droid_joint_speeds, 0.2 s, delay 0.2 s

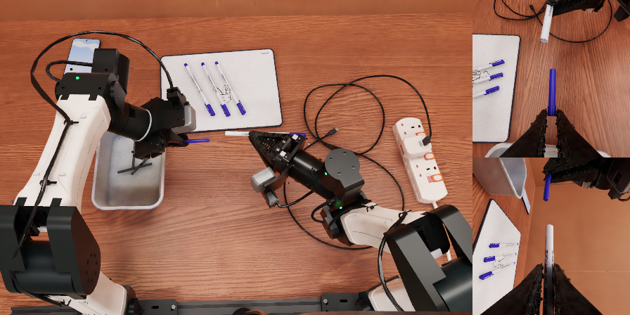R joints 24 92 21 66 -31 -89, 323 -21 175, 60 80 -5, 7 1 100, 8. L joints -3 100 82 -69 40 83, 321 122 177, 1 -65 -76, -100 -4 2, 7. Camera 7 24 905, 35 -1 -93, -3 -100 0

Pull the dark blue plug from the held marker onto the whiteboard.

[-0.01, -0.01, 0.01, -0.03, -0.09, -0.01, 0.98, 0.00, 0.00, 0.00, 0.00, 0.00, 0.00, 0.99]
